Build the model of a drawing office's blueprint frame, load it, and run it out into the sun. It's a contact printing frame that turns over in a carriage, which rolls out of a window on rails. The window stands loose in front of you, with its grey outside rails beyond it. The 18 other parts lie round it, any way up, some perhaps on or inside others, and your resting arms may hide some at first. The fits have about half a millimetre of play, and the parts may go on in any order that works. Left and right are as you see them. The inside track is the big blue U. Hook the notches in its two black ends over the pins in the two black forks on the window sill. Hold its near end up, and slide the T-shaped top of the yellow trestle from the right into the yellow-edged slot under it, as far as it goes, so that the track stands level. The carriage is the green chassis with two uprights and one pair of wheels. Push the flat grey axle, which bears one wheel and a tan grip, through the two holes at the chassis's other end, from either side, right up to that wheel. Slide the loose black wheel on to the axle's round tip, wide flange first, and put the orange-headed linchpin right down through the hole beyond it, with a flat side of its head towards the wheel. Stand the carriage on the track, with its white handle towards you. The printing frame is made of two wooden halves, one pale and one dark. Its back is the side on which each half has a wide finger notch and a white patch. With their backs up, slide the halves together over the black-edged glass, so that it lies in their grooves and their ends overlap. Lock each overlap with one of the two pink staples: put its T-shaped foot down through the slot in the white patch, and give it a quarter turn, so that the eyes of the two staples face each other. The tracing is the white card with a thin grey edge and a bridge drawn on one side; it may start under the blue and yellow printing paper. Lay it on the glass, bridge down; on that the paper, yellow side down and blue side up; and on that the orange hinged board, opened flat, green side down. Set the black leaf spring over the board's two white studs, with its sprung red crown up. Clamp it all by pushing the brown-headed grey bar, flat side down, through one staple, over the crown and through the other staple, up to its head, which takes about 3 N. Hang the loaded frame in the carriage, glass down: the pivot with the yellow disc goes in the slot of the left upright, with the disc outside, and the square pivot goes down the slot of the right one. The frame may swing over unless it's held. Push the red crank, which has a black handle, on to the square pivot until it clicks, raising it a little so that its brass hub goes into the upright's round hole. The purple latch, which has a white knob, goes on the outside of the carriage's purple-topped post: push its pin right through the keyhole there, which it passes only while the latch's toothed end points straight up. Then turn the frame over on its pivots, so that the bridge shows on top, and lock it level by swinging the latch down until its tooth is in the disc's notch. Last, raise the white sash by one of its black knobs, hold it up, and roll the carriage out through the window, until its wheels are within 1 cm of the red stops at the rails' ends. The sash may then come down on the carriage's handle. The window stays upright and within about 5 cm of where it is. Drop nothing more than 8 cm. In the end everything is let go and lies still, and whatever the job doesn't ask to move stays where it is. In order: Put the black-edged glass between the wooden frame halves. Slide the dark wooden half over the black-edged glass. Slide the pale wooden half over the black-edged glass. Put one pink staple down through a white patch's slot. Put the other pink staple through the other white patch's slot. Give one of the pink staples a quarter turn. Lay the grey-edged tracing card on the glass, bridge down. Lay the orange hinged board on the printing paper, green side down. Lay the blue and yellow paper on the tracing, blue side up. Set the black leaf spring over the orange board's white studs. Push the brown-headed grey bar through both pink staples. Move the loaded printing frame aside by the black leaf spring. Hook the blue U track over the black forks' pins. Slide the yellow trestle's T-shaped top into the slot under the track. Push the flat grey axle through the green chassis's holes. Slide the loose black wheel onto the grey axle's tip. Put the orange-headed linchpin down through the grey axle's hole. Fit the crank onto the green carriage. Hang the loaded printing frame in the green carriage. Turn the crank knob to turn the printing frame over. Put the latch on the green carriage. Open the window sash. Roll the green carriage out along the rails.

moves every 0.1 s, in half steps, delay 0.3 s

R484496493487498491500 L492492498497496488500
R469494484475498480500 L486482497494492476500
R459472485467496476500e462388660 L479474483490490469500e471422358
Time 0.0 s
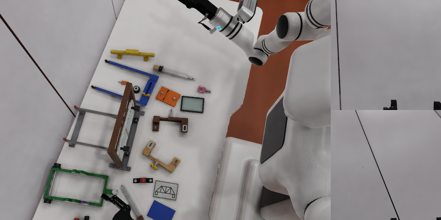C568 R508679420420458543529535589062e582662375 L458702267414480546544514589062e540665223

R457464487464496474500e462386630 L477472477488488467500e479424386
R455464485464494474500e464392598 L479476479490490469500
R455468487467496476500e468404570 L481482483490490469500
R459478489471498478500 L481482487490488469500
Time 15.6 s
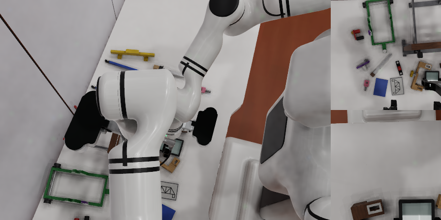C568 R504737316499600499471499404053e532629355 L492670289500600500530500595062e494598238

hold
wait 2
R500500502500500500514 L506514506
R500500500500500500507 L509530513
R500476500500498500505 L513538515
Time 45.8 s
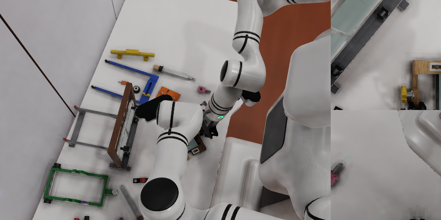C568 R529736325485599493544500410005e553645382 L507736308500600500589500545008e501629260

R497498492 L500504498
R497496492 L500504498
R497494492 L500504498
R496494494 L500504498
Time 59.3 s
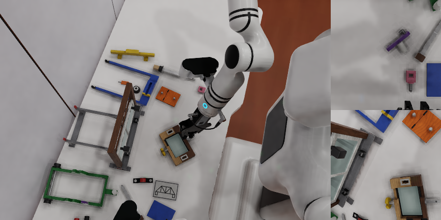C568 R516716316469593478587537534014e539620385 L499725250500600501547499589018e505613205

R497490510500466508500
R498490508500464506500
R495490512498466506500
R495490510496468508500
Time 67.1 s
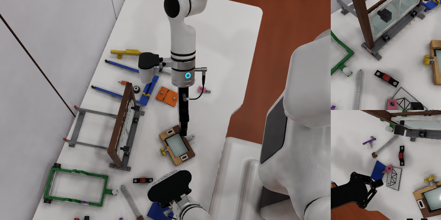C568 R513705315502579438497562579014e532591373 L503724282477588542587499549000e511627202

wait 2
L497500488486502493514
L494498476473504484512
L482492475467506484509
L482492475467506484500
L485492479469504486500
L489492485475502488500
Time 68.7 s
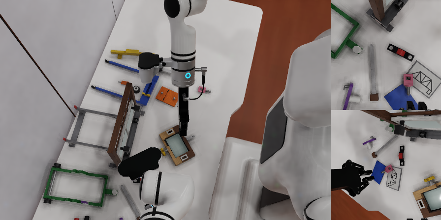C568 R513705315502579438497562579014e532591373 L499724271501600500589500545011e495609228

hold
hold
hold
hold
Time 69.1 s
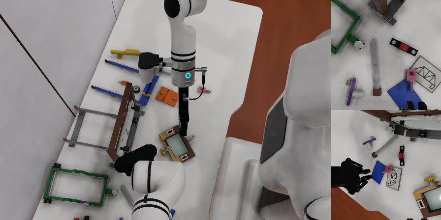C568 R513705315502579438497562579014e532591373 L499724269503600494590500544011e494610232

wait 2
L497520510504500500500
L493538516508498502500
L497542514508498502500
L500524506
L500520504502500500500
L498522502502498502500
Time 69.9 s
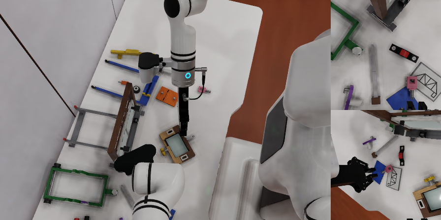C568 R513705315502579438497562579014e532591373 L498729272501600499589500545011e495612232

L502522502
L502516502
L500516500
L500516498
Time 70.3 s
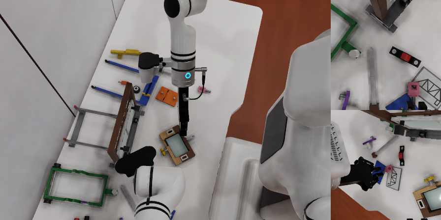C568 R513705315502579438497562579014e532591373 L498733273500600500589500546011e495616232

L502516498
L502516498
L502512496
L502508498
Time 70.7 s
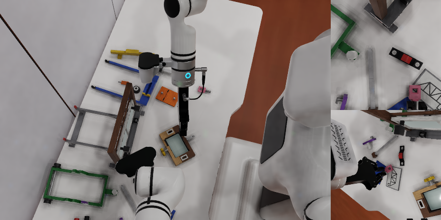C568 R513705315502579438497562579014e532591373 L497735274500600500589500546011e495618233

L500504498
hold
hold
hold
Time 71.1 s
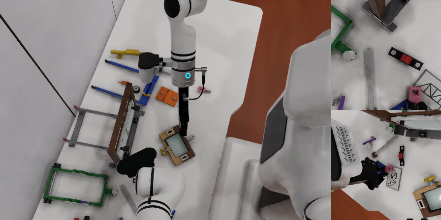C568 R513705315502579438497562579014e532591373 L498737274500600500589500546011e495619233

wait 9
L500500500502500500488
L500500500502500500488
L502500500500500500495
L504500502500500500495
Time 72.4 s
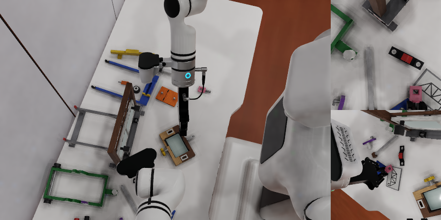C568 R513705315502579438497562579014e532591373 L497737273500600500589500546005e495619233

L504500502500502500495
hold
hold
hold
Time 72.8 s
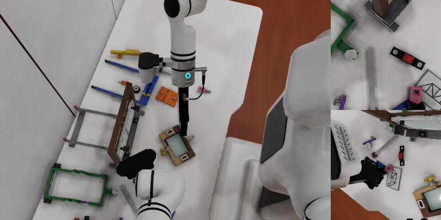C568 R513705315502579438497562579014e532591373 L497737273500600501589500546005e495619232

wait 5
L502476504504502500495
L503452510508502502495
L500458524519506509495
L502474534527512516495
L512482537531514514495
L512484537531514512495
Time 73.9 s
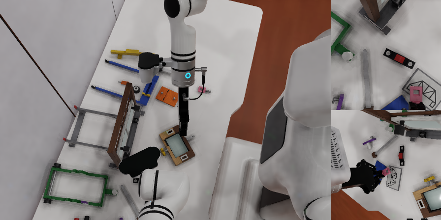C568 R513705315502579438497562579014e532591373 L499731276498600508591499542005e496616228

L510484537533512512495
L512484539533512512495
L514484537533512510495
L514484537534512508495
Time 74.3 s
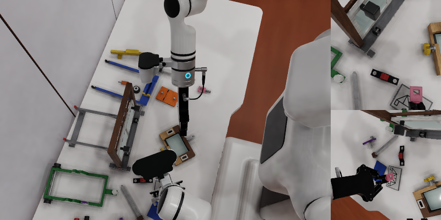C568 R513705315502579438497562579014e532591373 L502727285490595531595499532005e500618217

L514484535534512508495
L514484535532512506495
L514486535532512506495
L514484537534512504495
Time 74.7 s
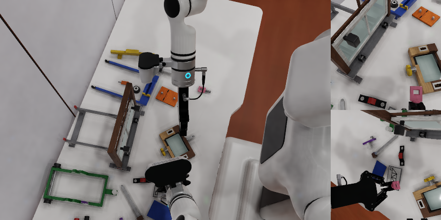C568 R513705315502579438497562579014e532591373 L505724293489584554598499522005e508625205

L511492521520506501495
L509490519518506501495
L508488527522508503495
L508490525522508501495
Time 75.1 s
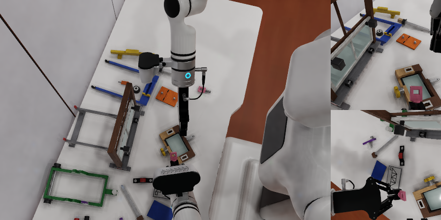C568 R513705315502579438497562579014e532591373 L508721299491571570599499514005e515630199

L505492514512504499495
L503494510510502501495
L503492512512504501495
L503494512512504501495
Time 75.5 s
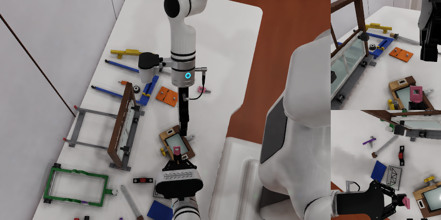C568 R513705315502579438497562579014e532591373 L510719304494562579600499508005e519634197

L503494514512504501495
L505494514512504501495
L503492512512504501495
L501494508506502500495
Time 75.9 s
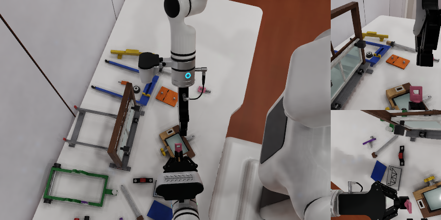C568 R513705315502579438497562579014e532591373 L511718306497555583600499505005e520636198

L498498504
hold
hold
hold
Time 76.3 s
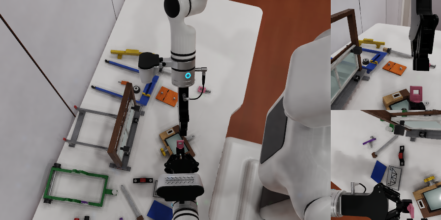C568 R513705315502579438497562579014e532591373 L512717308498551586600499503005e521638198

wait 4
R495510492502502500500
R491518483
R491520479502502498500
R497518484
R499514488
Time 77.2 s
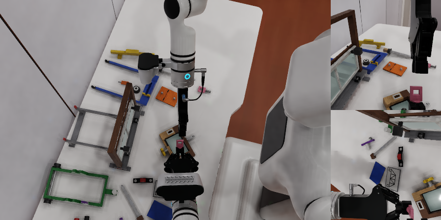C568 R512707314501579439498561579014e532592372 L511717308498551586600499503005e521638198

R499512488
R499512488
R503514488
R503514490
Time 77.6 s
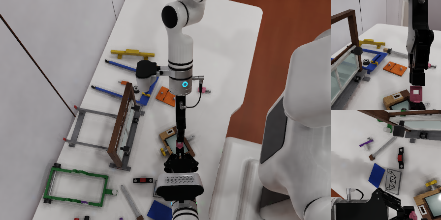C568 R511709312501580440499560580014e531595370 L511717308498551586600499503005e521638198

R500510492
R500504496
hold
hold
